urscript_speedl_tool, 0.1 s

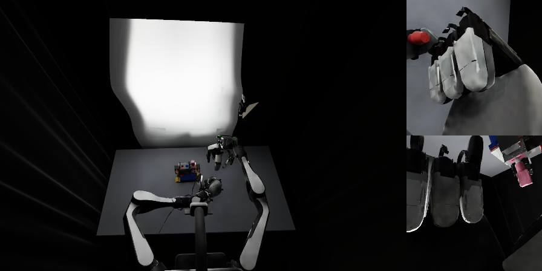R 87 1018 572, -46 62 -63, 41 -48 -77, 90, tips 24 136 75, 29 17 84, 25 75 10, 40 75 -2, 55 74 -17. L 60 1142 488, -9 97 23, 92 -1 38, 49, tips 33 -111 72, 34 -36 75, 16 -73 11, 30 -72 -4, 44 -72 -18. Camera 1192, 2 79 62, 100 -3 0

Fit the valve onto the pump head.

speedl(in_tool([0.000, 0.000, 0.000, 0.00, 0.00, 0.00]), a=5) # right
rq_move(1) # right
set_thumb([0.000, 0.000, 0.000]) # right
set_index([0.000, 0.000, 0.000]) # right
set_middle([0.000, 0.000, 0.000]) # right
set_ring([0.000, 0.000, 0.000]) # right
set_little([0.000, 0.000, 0.000]) # right
speedl(in_tool([0.018, 0.003, -0.073, -0.14, 0.02, -0.04]), a=5) # left
rq_move(254) # left
set_thumb([0.000, 0.000, 0.000]) # left
set_index([0.000, 0.000, 0.000]) # left
set_middle([0.000, 0.000, 0.000]) # left
set_ring([0.000, 0.000, 0.000]) # left
set_little([0.000, 0.000, 0.000]) # left
